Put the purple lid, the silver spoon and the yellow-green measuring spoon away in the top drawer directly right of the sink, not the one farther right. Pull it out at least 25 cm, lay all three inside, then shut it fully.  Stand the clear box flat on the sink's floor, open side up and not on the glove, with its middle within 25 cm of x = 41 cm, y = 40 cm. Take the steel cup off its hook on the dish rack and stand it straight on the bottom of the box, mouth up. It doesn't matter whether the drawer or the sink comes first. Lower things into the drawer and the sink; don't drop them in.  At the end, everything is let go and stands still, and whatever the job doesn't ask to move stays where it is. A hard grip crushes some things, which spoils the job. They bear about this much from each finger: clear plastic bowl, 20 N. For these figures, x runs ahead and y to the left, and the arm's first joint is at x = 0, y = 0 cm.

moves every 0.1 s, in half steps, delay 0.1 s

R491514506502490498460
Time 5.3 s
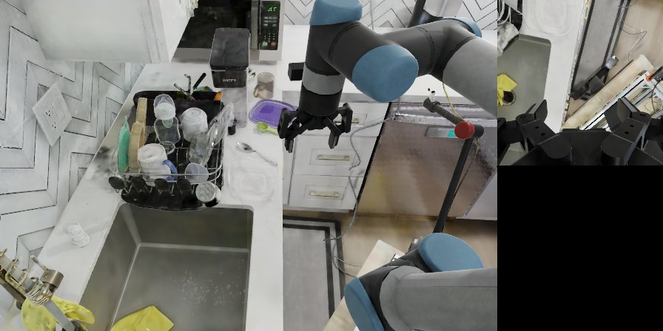C544 R534627393499600502599501515085

R481528512504480499460
R462560527507458495460
R443588539509438494490
R426616550514420491465
R412636557517406489479
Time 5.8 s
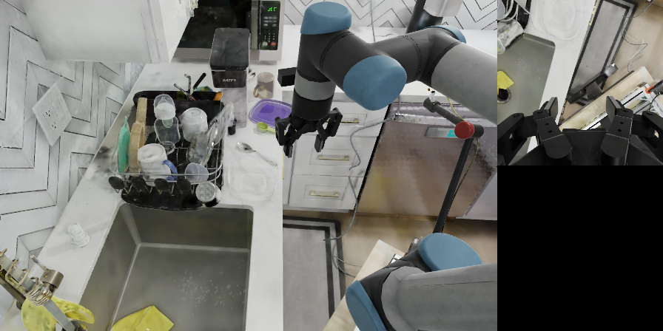C544 R529632396499600506595499530053

R405648562519398488492
R400654565519394488493
R401660563519392488500
R403662563519390486500
R416666558519392486500
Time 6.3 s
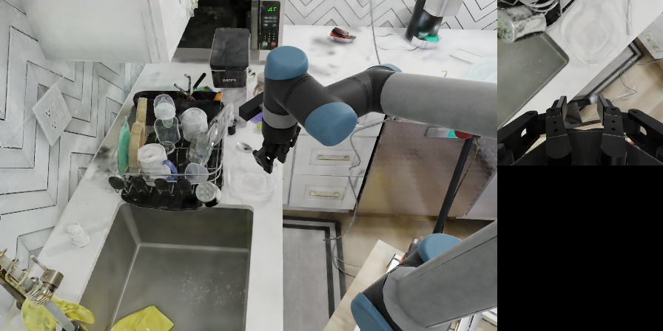C544 R515652406499599516568489573038

R429668554519394486500
R451658547517404487500
R467648538515414489500
R482620527512430492500
R490598518509446494500
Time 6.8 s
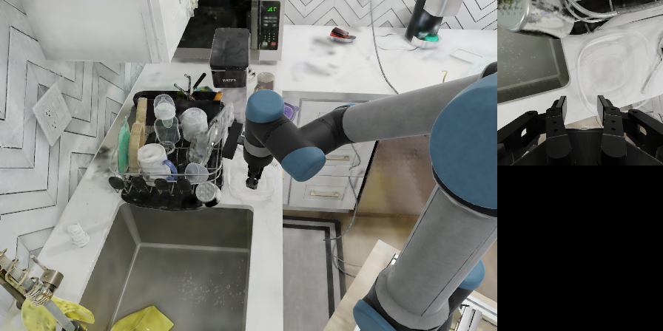C544 R504677416494597525517476596038

R498568510505464495500
R501544504503478497500
R504528501500488498500
R505518497
R505512497
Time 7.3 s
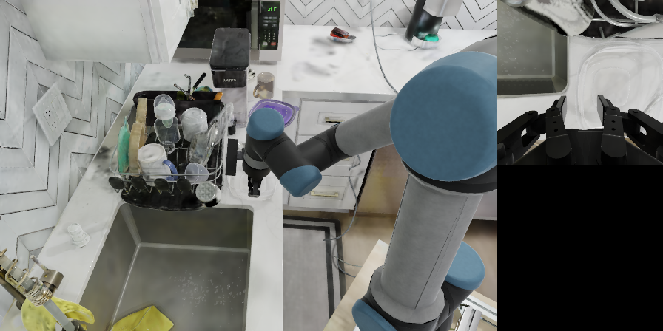C544 R503684417491596527502473596038

R505510497
R505508497
R505506497
R502502498
hold
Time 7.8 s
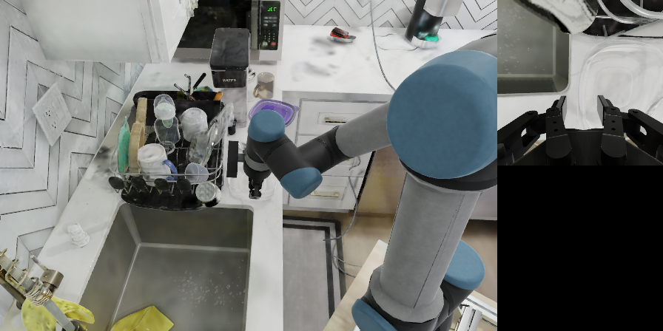C544 R504686417491596526501474597038

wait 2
R498502502502502502500
R497504503501504506500
R495508505502506511500
R494512507501508513500
R494518509501508513500
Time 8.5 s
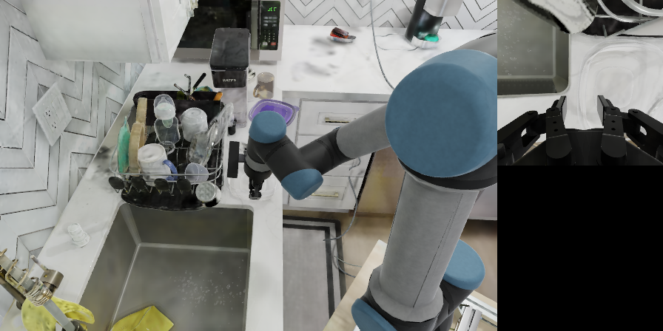C544 R503686417490596526503474596038

R494522511501508513500
R494526511500506508500
R494528511501504506500
R494524507
R494524507
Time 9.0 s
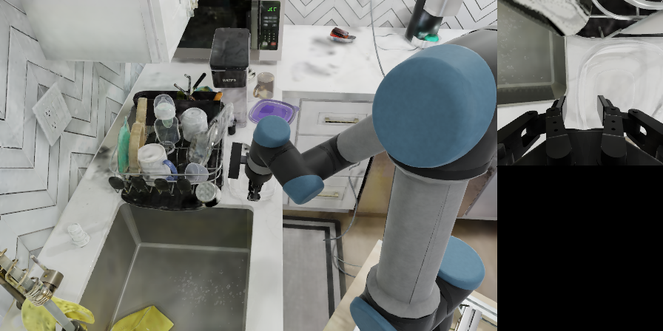C544 R503690419486595527508474596038

R496526507
R497520505
R496522507
R496524507
R497520505
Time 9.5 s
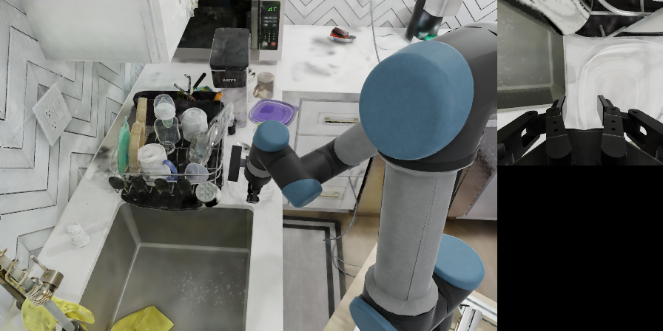C544 R502693420485595527508474596038

R496522507
R494524507
R496518507
R494520507
R494520509
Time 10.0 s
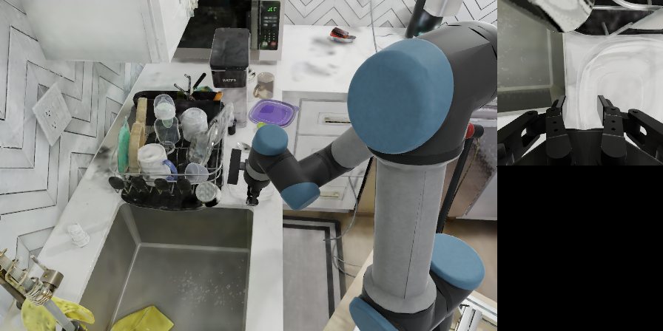C544 R502697420485595527508474596038

R494516507
R494510507
R496506507
R497502505
R497498505
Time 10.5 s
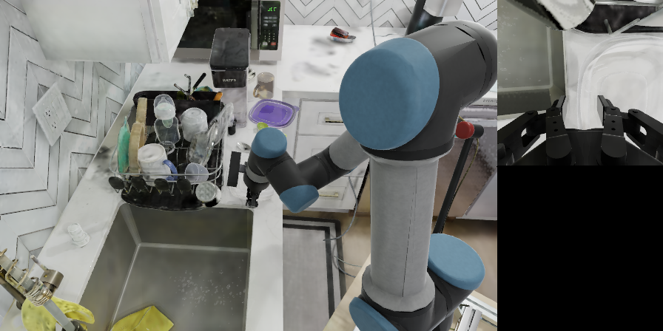C544 R501699421485595527508474596038

R497498505
R497498505
R497498503
hold
hold
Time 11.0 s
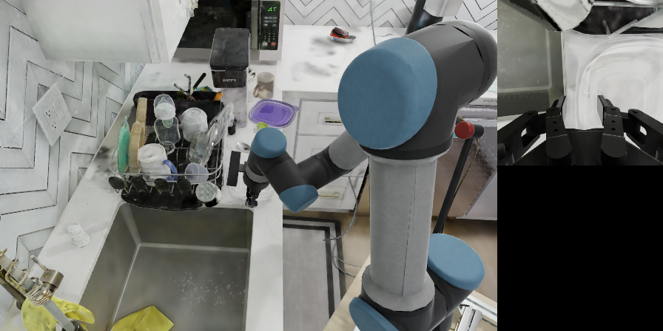C544 R501699421485595527509474596038

hold
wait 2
R500500498498500500474
R500500498498500500474
R500500498500500500474
hold
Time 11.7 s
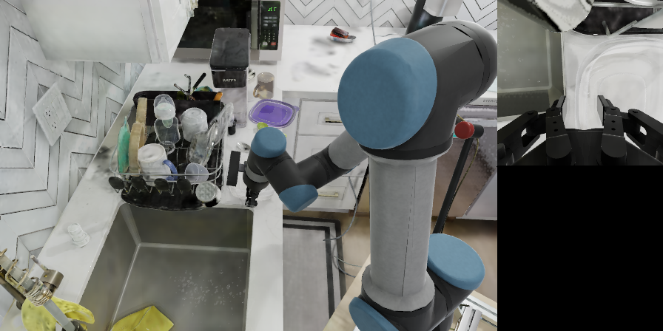C544 R501699421485595527508474596032

R500498500500500500486
hold
hold
hold
hold
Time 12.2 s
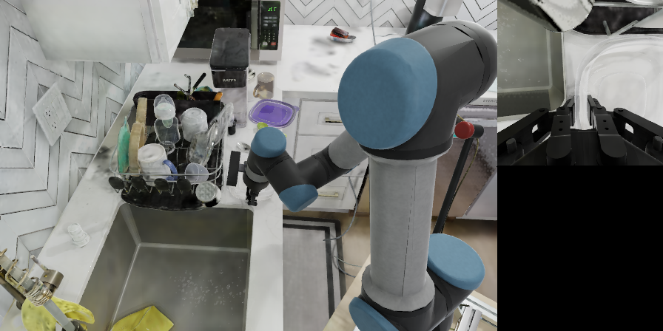C544 R501699421485595527508474596012

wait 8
R508490500
R515478497
R526462493
R537452489
R537452489
R535456489
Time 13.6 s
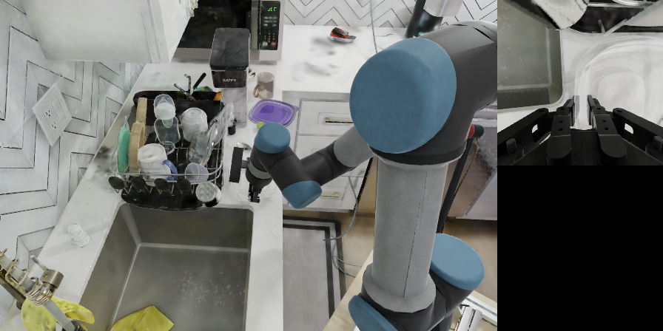C544 R503695421485595527508474596012

R526470491
R518482492
R511492494
R507498495
R505502495
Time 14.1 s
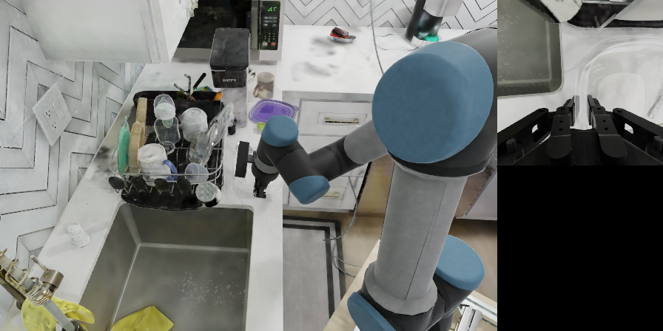C544 R507690420485595527508474596012

R503504497
R503504497
R503504497
R500502498
hold
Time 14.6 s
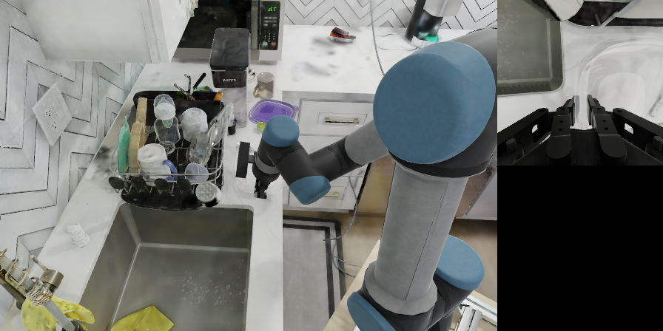C544 R507690420485595527508474596012

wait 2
R496496481500506500500
R492494460500514500500
R486486411500528500500
R481480369500542500500
R477474329502554500500
R472470302502562500500
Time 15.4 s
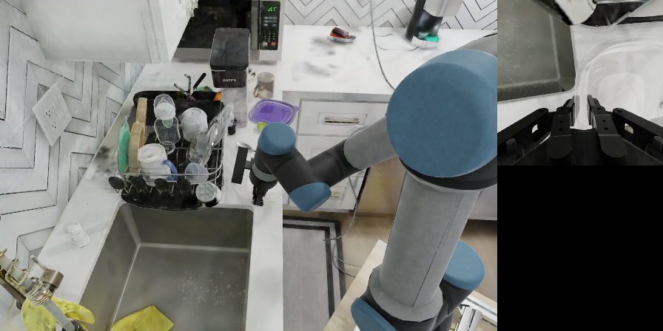C544 R506689411488595528518474595012

R468468287502568500500
R463466280502572500500
R439468285502576500500
R415470294502580500500
R375474328502580500500
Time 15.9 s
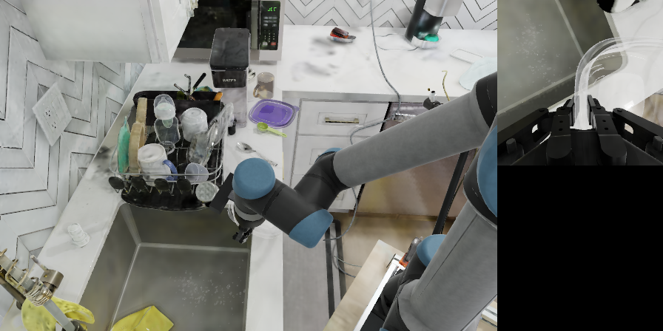C544 R500685380499595530550475583012

R340482358502580500500
R313490397502576500500
R295498428502574500500
R304522450502564500500
R319546466502556500500
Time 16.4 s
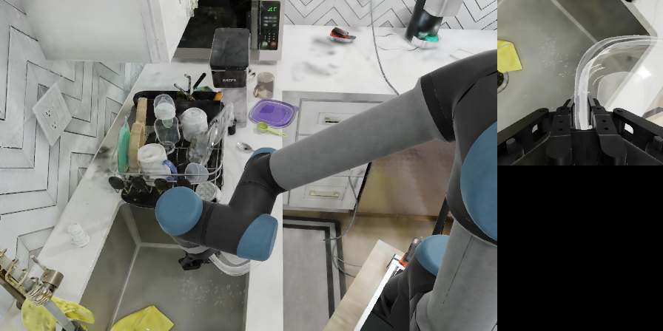C544 R477682360511595528579474555012

R364594477502540500500
R401634483500528500500
R441674490500516498500
R465702493500508500500
R482720496
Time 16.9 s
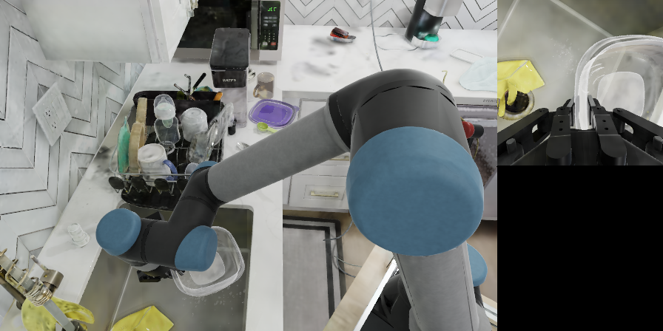C544 R457700357517595526589474537012

R491728496
R499732496
R501732496
R503714497
R503696497
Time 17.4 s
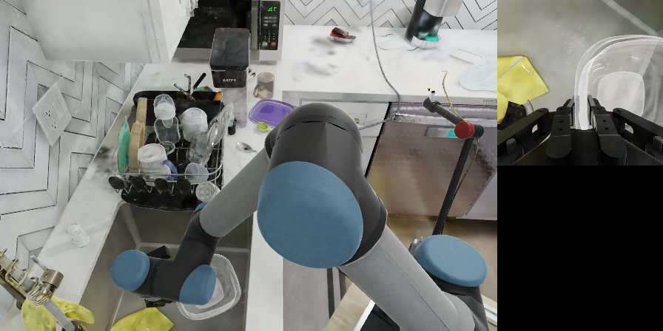C544 R455734357517595526589474537012

R503658497
R501628496
R501596496
R498574498
R498548498
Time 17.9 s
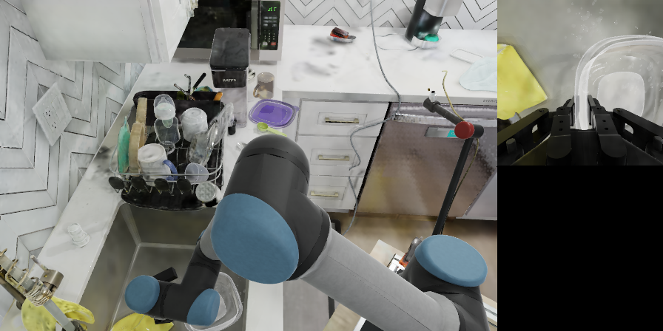C544 R456754357517595526589474537012

R497530497
R497518497
R497510497
R497508497
R498506498
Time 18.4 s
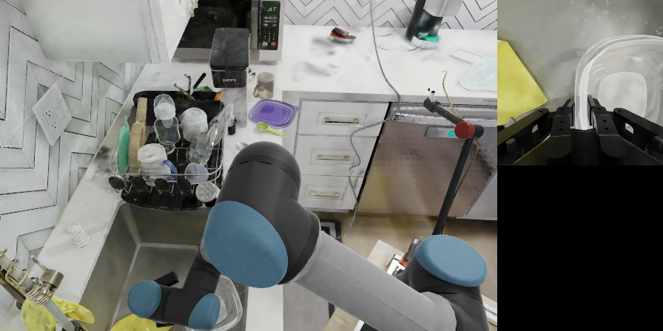C544 R456758357517595526589474537012

R498504498
hold
hold
hold
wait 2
R500498500500500500540
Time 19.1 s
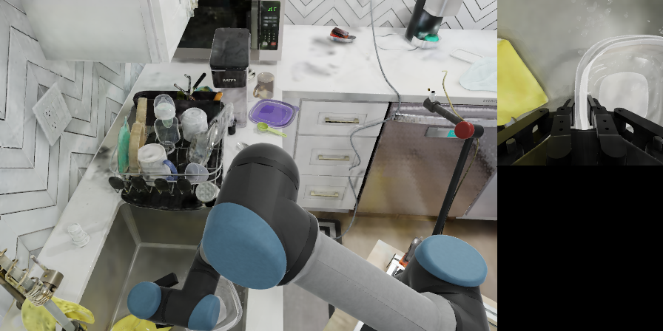C544 R456758356517595526589474537012

R500498500500500500540
R500498500500500500540
R500498500500500500540
R497480495500500500540
R494460491500500500540
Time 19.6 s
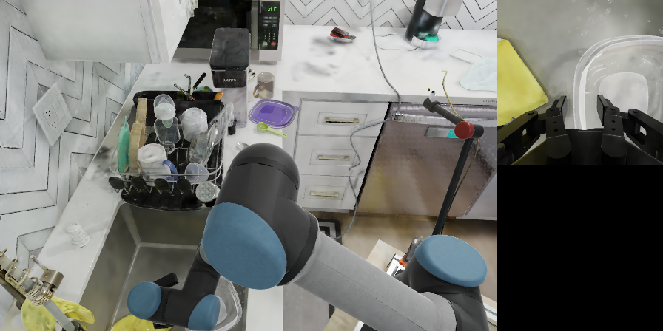C544 R456758356517595526589474537045

R486416479500500500526
R480378469500500500525
R485338476498500498516
R493310486497500495500
R510294510493498492500
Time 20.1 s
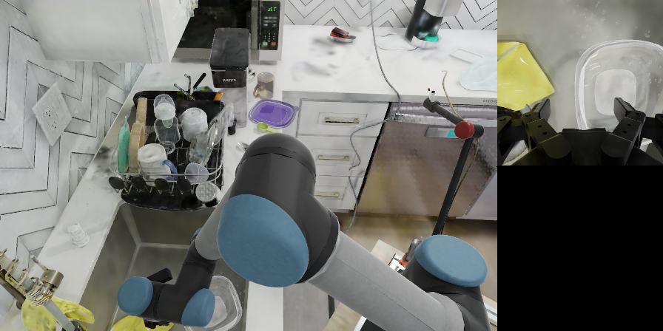C544 R453745354517595526589474537078

R524288532491498492500
R537286549490498490500
R543286558488498489500
R547286565488496489500
R549286568488496489500
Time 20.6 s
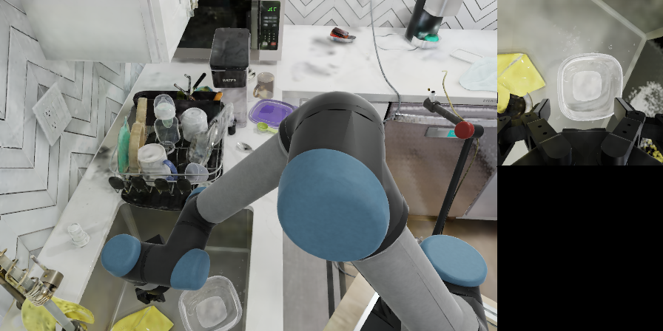C544 R457711359522595521587471539078

R550286572486496489500
R549286576486496489500
R552300593486496489500
R553314607486496489500
R554358630488496489500
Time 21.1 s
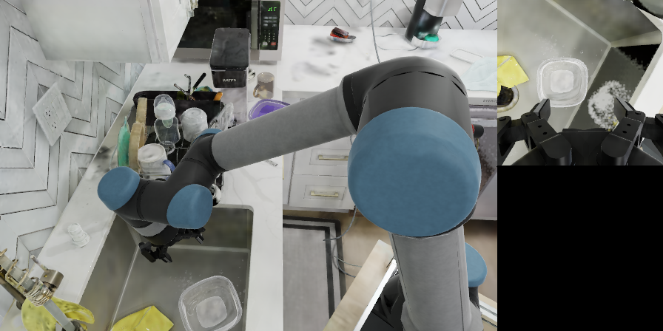C544 R464680370528595515584469544078

R552400648488496489500
R548442651490498492500
R544472650490498492500
R534490628493498494500
R529500606495498495500
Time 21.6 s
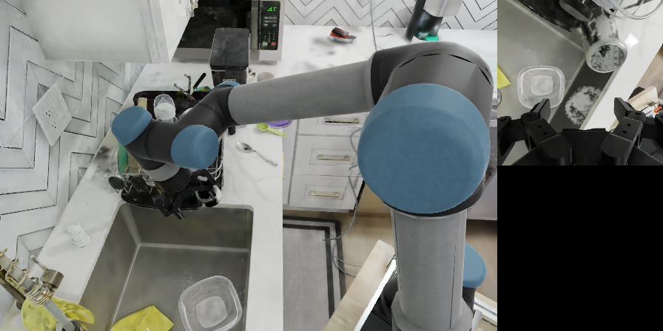C544 R471669391532594510582467547078

R519502574
R513502546
R507502526
R505502515
R502502511
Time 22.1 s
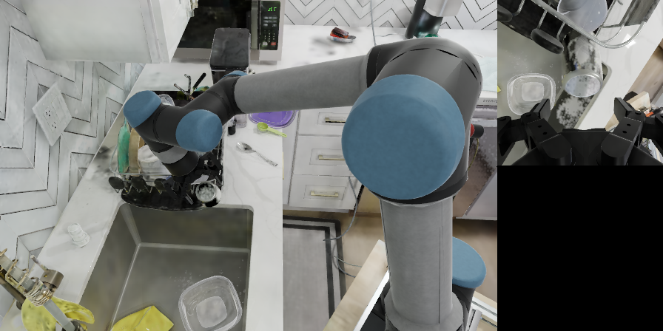C544 R473669399533594509581467548078

R502502509
R501502506
hold
hold
hold
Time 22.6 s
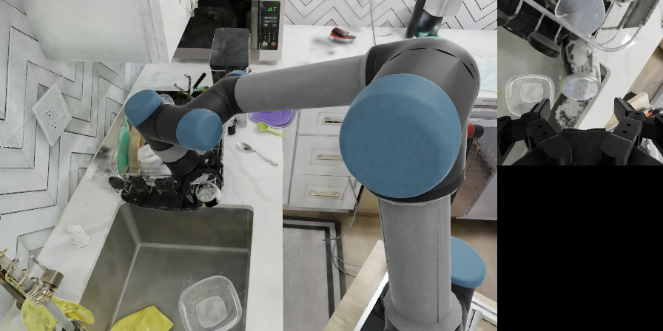C544 R474669400534594509581467548078

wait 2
R500506502
R499512506
R500518510
R499522512
R501524515
R501526515
R503528515
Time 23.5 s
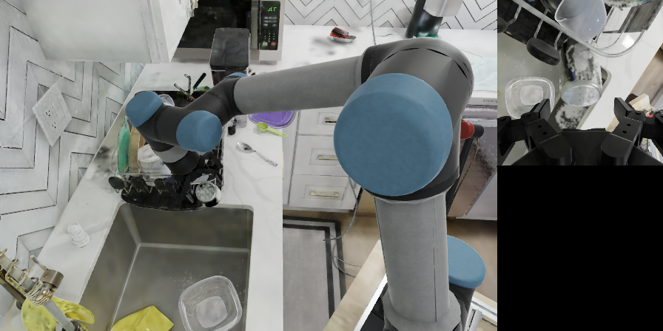C544 R473672402533594509581467548078

R503528515
R503530515
R503530515
R503530515
R503530515
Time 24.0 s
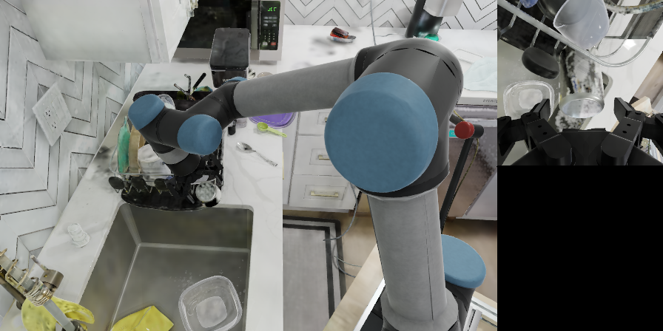C544 R473676405533594509581467548078

R505528515
R505528513
R504522509
R503516505
R503512503
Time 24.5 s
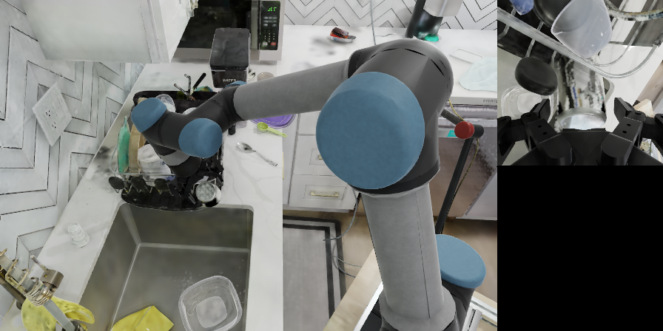C544 R473679407533594509581467548078

R504508501
R504506499
R504504499
R502502498
hold
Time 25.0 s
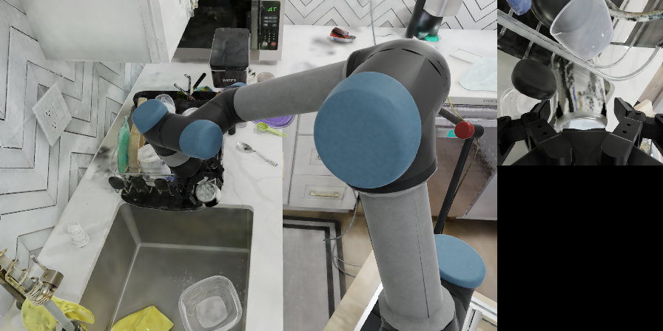C544 R473680407533594509581467548078

hold
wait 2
R500500500498500502460
R500500500498500502460
R500500500498500502460
hold
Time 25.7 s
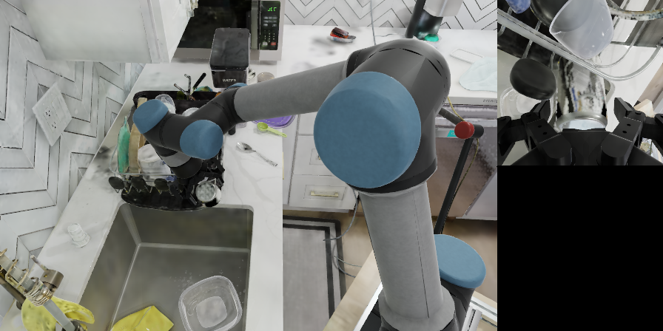C544 R474680407533594508581467548072

R500498500500500500460
R500498500500500500460
R500498500500500500460
R500498500500500500460
hold
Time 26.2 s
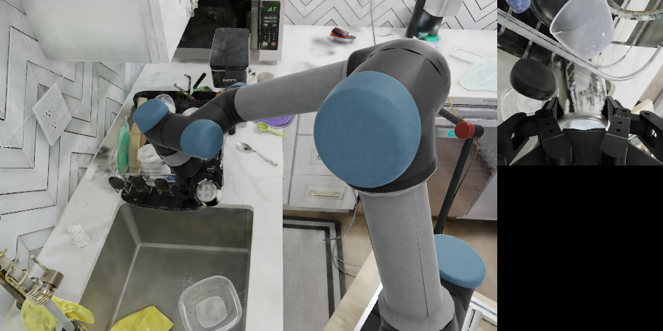C544 R473680407533594508581467548056

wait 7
R500490492
R499482485
R501472478
R500466471
R497458467
R498454463
R496432452
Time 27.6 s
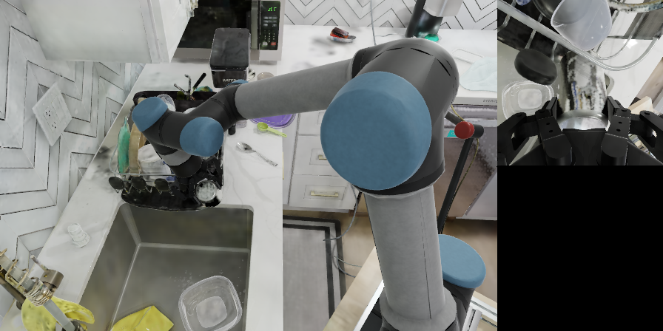C544 R474677405533594507581467548056

R496412440
R496390430
R496374422
R508380424507504504490
R521390431513506505490
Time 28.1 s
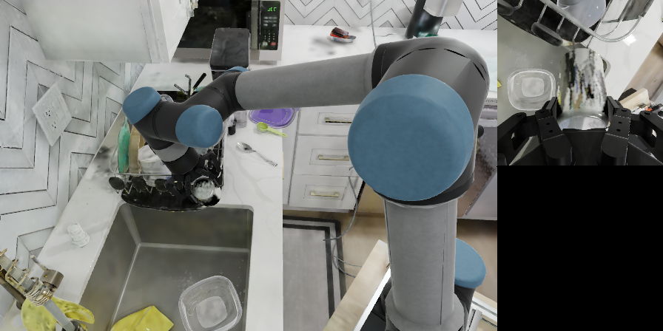C544 R474665396534594507581467548056

R562420448528514512490
R598448462541520517490
R634480484559530523490
R660502499572536528490
R652528536579542531490
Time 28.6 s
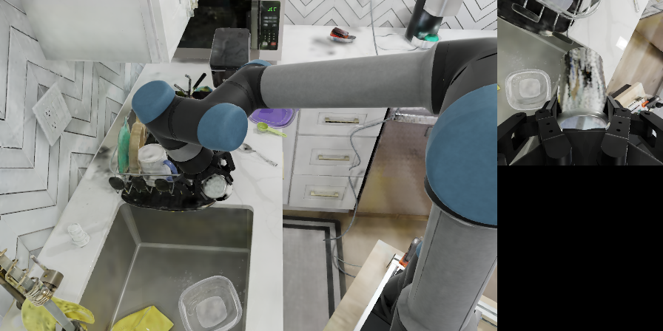C544 R485654389529594519587465536056

R639546566585544532490
R606566608587546533490
R580580642589548535490
R559588666589548535490
R548596680589548535490
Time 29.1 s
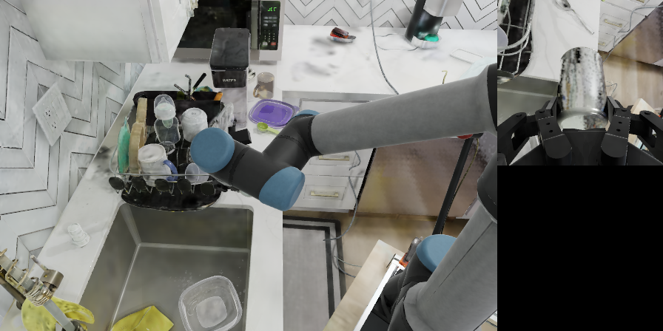C544 R503663401523582552596472501056

R540606676583544532490
R538614669580542529490
R532624629561534523490
R526630591546524516490
R519620553529516510490
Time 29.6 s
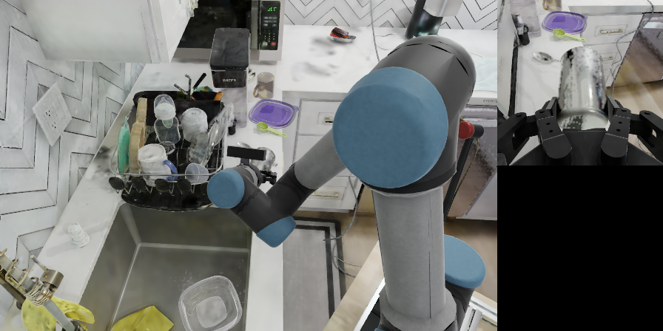C544 R508679427526559577596494473056

R510608529517508506490
R505584515509504504490
R500566508
R499542504
R499524504
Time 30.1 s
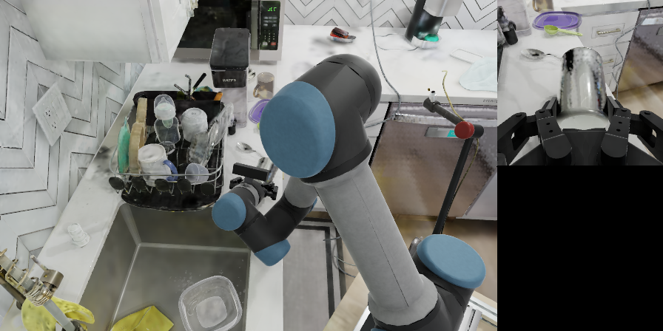C544 R510695432528553580595499468056

R498512502
R498504502
hold
hold
hold
